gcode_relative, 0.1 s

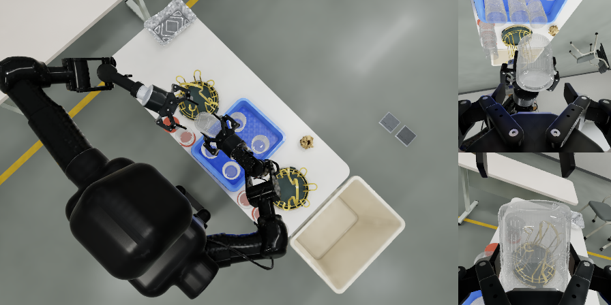R 332 76 341, 0 93 -36, 95 11 29, 75. L 300 118 407, 37 -74 -56, 93 30 22, 87. Camera 211 -150 1388, 9 9 -99, 72 -70 0

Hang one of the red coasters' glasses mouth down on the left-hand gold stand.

T1 G91 G1 X-0.5 Y0.3 Z0.3 A0.0 B0.0 C0.0 S55.3
T2 G91 G1 X3.8 Y-6.9 Z-5.6 A0.0 B0.0 C0.0 S87.4
